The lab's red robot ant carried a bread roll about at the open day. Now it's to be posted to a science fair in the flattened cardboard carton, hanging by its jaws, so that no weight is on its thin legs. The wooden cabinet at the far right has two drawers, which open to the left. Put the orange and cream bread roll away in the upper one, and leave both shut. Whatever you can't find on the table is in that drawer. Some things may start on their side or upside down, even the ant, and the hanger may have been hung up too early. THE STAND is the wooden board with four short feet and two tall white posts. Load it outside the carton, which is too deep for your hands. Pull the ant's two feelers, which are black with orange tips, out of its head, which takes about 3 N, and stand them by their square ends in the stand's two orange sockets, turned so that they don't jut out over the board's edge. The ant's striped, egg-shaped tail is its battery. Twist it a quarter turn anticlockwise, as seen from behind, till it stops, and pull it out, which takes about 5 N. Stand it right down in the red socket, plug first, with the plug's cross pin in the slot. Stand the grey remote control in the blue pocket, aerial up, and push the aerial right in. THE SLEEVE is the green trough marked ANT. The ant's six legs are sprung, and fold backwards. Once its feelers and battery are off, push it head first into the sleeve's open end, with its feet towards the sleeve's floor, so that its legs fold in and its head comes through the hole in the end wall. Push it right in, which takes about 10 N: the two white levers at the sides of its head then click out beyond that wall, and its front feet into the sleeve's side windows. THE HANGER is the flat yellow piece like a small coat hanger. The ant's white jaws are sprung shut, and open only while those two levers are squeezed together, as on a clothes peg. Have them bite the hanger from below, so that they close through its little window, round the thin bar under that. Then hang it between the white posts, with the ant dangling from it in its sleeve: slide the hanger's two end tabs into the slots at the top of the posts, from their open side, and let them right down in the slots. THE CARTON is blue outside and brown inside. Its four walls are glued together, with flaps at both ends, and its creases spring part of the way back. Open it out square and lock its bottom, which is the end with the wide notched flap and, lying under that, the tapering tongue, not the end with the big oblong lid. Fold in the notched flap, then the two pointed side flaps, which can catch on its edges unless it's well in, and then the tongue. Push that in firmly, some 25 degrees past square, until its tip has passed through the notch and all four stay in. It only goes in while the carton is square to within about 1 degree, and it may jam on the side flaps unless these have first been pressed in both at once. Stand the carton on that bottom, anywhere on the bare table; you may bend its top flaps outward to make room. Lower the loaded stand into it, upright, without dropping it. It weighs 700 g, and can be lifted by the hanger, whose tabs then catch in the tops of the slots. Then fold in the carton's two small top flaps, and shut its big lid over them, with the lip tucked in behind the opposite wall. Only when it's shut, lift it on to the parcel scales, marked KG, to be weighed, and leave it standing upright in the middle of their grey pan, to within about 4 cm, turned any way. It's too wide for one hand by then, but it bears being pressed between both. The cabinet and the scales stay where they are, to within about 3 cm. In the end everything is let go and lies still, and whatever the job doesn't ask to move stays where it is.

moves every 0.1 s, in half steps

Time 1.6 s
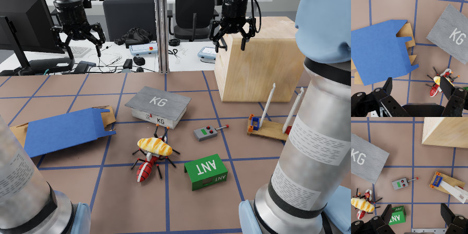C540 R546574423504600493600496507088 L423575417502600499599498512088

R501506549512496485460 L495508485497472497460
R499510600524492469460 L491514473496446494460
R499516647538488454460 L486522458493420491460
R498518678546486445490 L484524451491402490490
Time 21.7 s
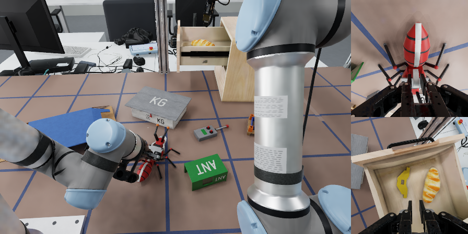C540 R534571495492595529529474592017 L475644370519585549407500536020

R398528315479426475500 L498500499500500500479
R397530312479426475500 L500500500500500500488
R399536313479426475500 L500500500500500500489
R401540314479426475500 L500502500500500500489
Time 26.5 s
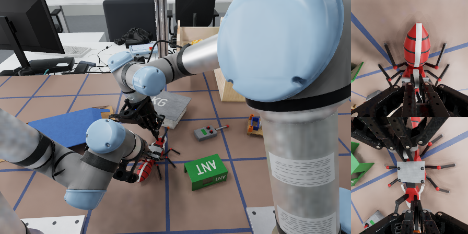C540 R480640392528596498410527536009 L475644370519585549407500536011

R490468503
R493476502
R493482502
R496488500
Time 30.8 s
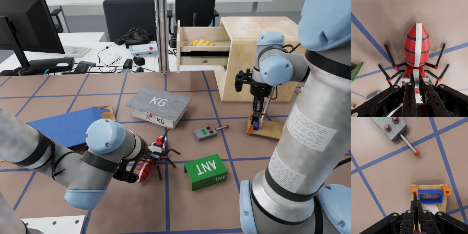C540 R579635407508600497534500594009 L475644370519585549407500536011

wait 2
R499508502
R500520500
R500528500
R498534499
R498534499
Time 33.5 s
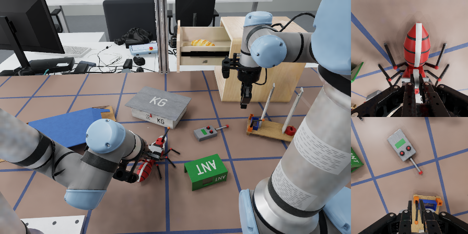C540 R562620408507600501519498598017 L475644370519585549407500536011

R310454453519402507500
R304468447518396509500
R304486442518394509500
R305498440518392509500
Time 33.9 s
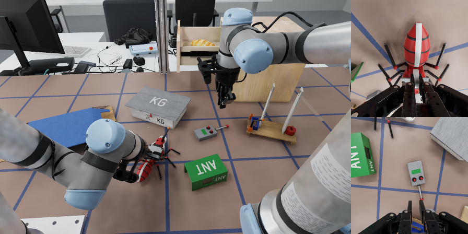C540 R539616403501600510477491597017 L475644370519585549407500536011

R306518441518394509500
R309534440520394510500
R309550440520394510500
R311564441518396509500
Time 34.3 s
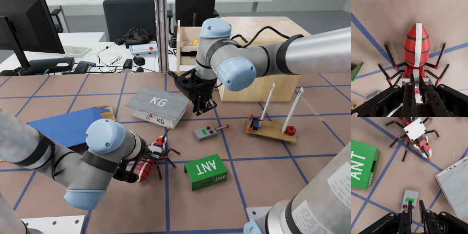C540 R515619396491598516438482577017 L475644370519585549407500536011

R311570441519396507500
R311574441519396507500
R357558453515420506500
R404540466509446503500
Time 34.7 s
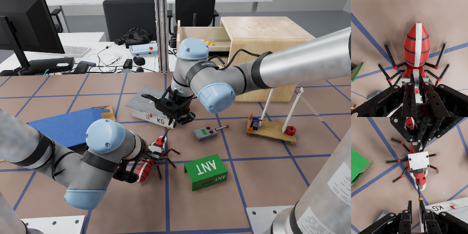C540 R494627389481597517414475544017 L475644370519585549407500536011

R446524480506470502500
R474512490504484501500
R489506496502494501500
R494502498
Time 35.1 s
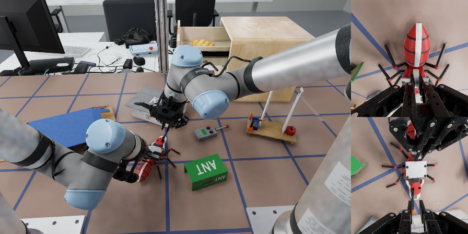C540 R489629387479596517410474535017 L475644370519585549407500536011

hold
hold
hold
hold
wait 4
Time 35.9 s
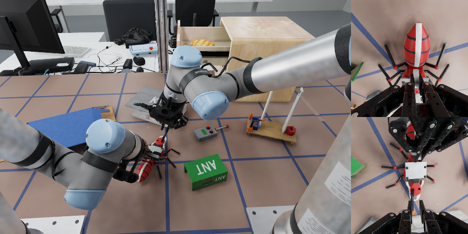C540 R489629387479596517410474535017 L475644370519585549407500536011

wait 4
R494538504
R489576507
R486592510
R486596508
R490570505
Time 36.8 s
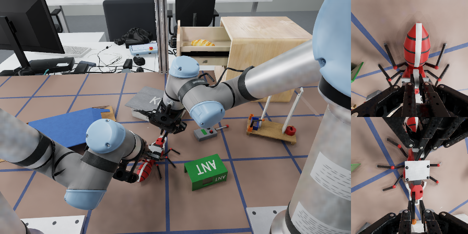C540 R488638389479596518410473535017 L475644370519585549407500536011

R493548502
R496528499
R498516499
R499510497498500499482
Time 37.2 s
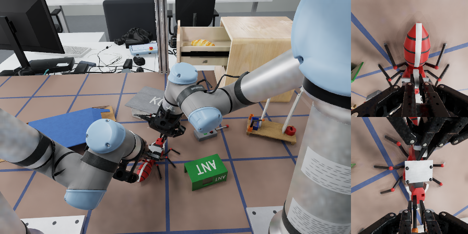C540 R487642389479596518410473535017 L475644370519585549407500536011

R499506497498500499482
R499504497500500500482
hold
R501494498500500500491
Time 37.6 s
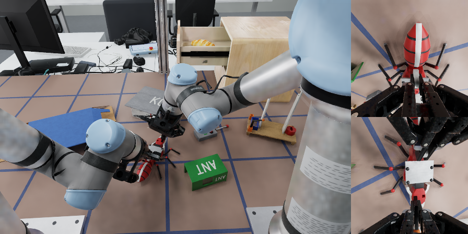C540 R487643389479596518410474536008 L475644370519585549407500536011

R503486497500500500492
R506478496500500500492
R508470496
R510466497
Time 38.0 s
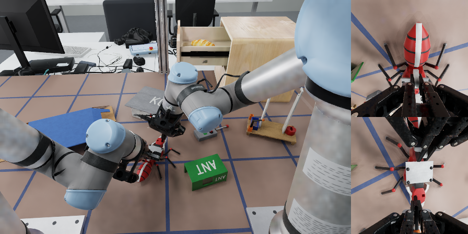C540 R487641388479596517410474536008 L475644370519585549407500536011

R510464497
R507472498
R504478500
R503484503
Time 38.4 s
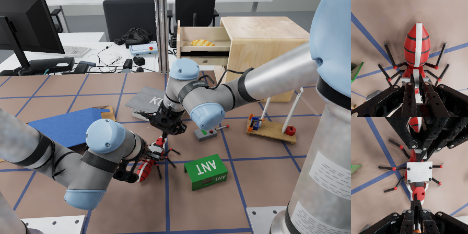C540 R488638388479596517410474536008 L475644370519585549407500536011

R500488504
R500492504
R500492504
R501494503
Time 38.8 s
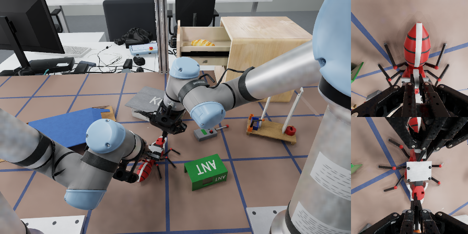C540 R488638388479596517410474536008 L475644370519585549407500536011

R501496503
hold
hold
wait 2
R528466506496514499492
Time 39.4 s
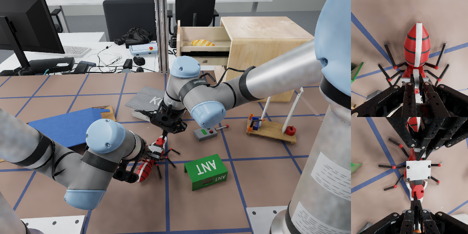C540 R489637388479596518410474535008 L475644370519585549407500536011

R557432513494526498492
R601422533491546497492
R636422553489564494492
R662432569486578493492
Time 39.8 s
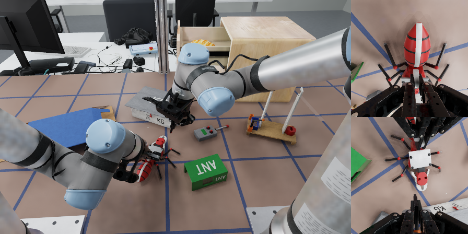C540 R496630391482597518415476547008 L475644370519585549407500536011

R680440579486588493492
R688446585484592492492
R693450589484594492492
R695460589484596492492
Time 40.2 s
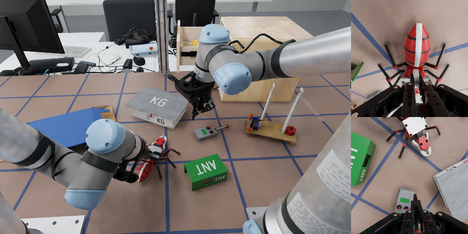C540 R521622402492598516441483579008 L475644370519585549407500536011

R697472590484598492492
R699488591484598492492
R701502590482598491492
R701512590482598491492
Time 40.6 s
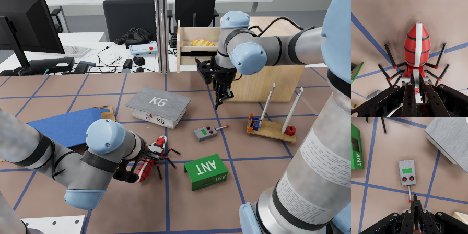C540 R544619414501599510477490597008 L475644370519585549407500536011

R701518590482600491492
R696526586482596491492
R692534580483592494491
R663550556487570495492
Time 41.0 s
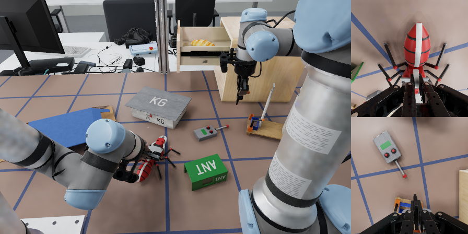C540 R568622424507600502517497599008 L475644370519585549407500536011

R635564533491550497492
R607578510494530498491
R589588495496516499492
R562574489498508499492
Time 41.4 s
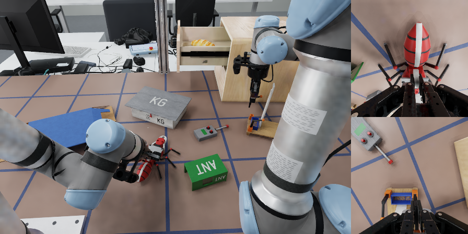C540 R582630427508600498533500595008 L475644370519585549407500536011

R538554489
R521532491
R511518493
R504512495
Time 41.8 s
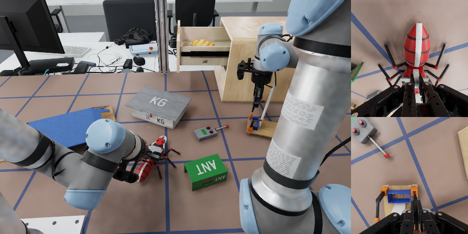C540 R585634426508600498534500594008 L475644370519585549407500536011

R503508497
R501506498
hold
hold
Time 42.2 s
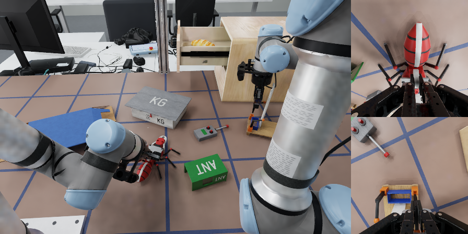C540 R586635426508600497534500594008 L475644370519585549407500536011

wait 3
R497508501
R497518501498502499492
R497524501
R499528502
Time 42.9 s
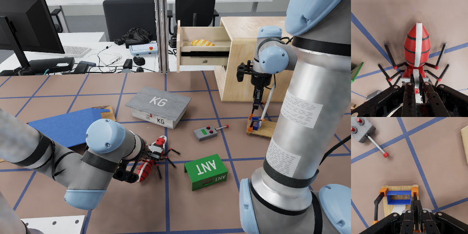C540 R586637426508600497534500594008 L475644370519585549407500536011

R500528500
R500528500
R500528500
R500528500
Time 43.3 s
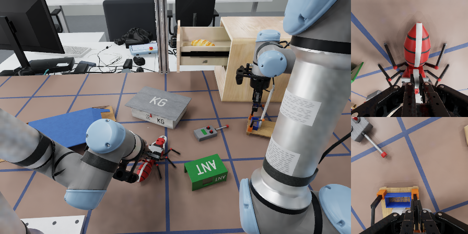C540 R586640426508600496534501594008 L475644370519585549407500536011

R500520500
R500514500
R500508500
R500504500
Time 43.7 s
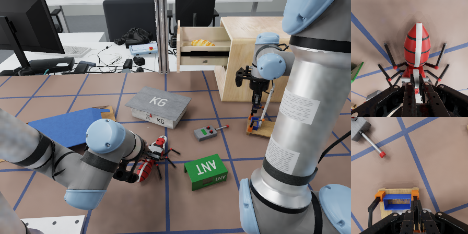C540 R586642426508600496534501594008 L475644370519585549407500536011

hold
hold
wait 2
R500500500500500500514 L501450498498498499490
R500500500500500500510 L501400498496496499490
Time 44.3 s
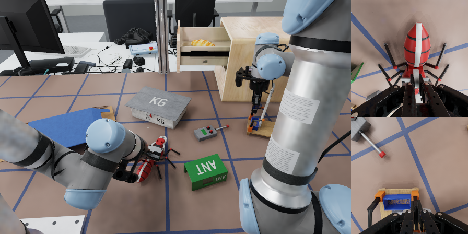C540 R586643426508600496534501594008 L475643370519585549407500536011

R498500499500500500510 L504378506483480494490
R498500499500500500510 L508370512472466490490
R493450502 L510390514459450485490
R487400506 L511408517449438483490
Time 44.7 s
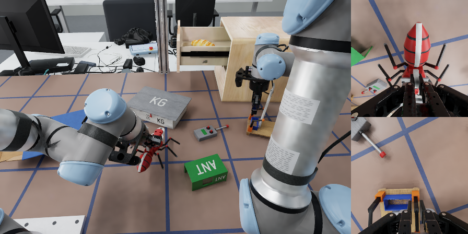C540 R585642426508600496535501594018 L475630371517589541403507524011

R454362515502496501500 L514426520439428480490
R424340525504492500500 L515436523434420478490
R398356516509472503540 L517442523430416476490
R383376504514452507540 L518446526428412475490
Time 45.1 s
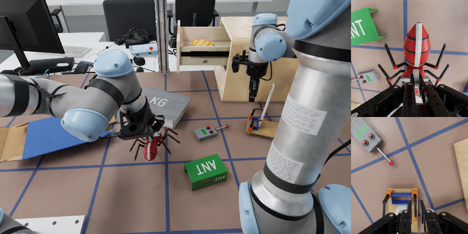C540 R580627428508600497532500595018 L477623373515596524402517495011

R375400486519428511540 L518448526425412477490
R372420472524410515540 L520450527424410476490
R370434458529398515532 L520450527424410476490
R369442451531390514517 L522450527424410476490
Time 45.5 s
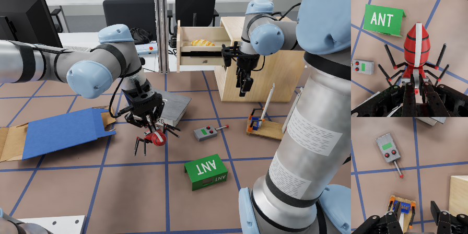C540 R563615425501600508497492600058 L479617376522598497415517449011

R372446444534388513500 L521448529424410474490
R373448440537386509500 L523448530424410474490
R376448437540386506500 L516460525443432481490
R378450433543386505500 L512470519460454487490
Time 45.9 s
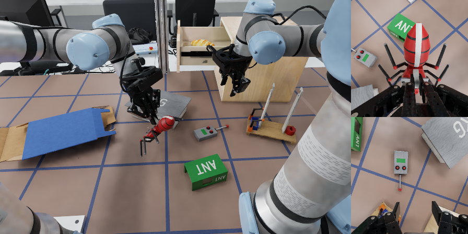C540 R549610419491598519458479588062 L481612379535592479438506422011

R380450428546386502500 L506482513477474494490
R380450421549384499500 L504490508489486496490
R386452417550388497500 L502494505496494499490
R391454415553392496500 L503496503
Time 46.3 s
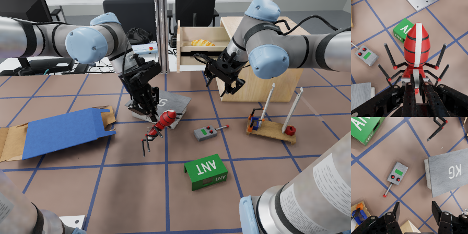C540 R533603410476592531420463548062 L482611380540588475447500415011

R396454412554394492500 L501496503
R399456411556396493500
R402456408558398492500
R404458407559400490500
